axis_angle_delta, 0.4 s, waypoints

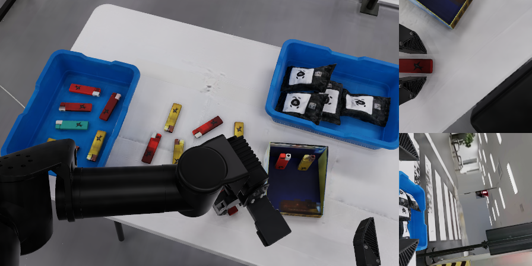R 376 -166 265, 95 30 2, 30 -93 -19, 108. L 374 89 23, 1 2 -100, -74 67 0, 37. Camera 126 82 874, 42 14 -90, 31 -95 0

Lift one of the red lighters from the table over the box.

left position: -0.1 -0.1 -1.4; rotation: -0.97 0.22 0.07 0.2; gripper: 3.7
